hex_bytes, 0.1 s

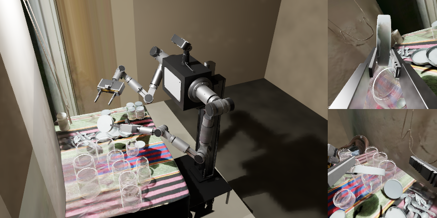R -387 993 1530, -31 31 -90, -95 0 32, 92. L -315 1097 1422, -92 11 37, 36 58 73, 21. Base. Head 0 52. Camera 1335, 0 56 83, 100 0 0

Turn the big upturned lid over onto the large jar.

8008008008008008000097397F47ED7D67BDABDE88800800800800800
